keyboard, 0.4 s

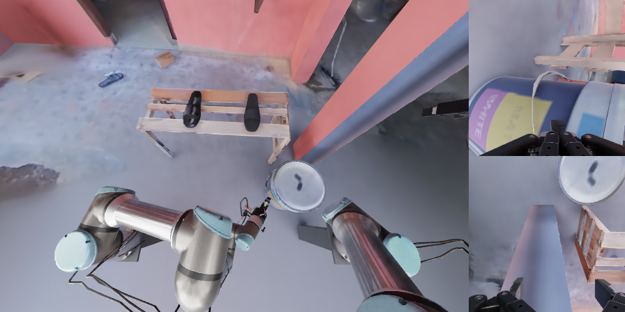R 568 335 265, -1 88 48, -100 -2 2, 86. L 202 921 95, 54 51 67, 22 -85 48, 0. Camera 1178, 0 92 38, 100 1 0

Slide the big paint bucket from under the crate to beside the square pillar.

R> x1 L> a3 f1 w21 k1 q4 l2
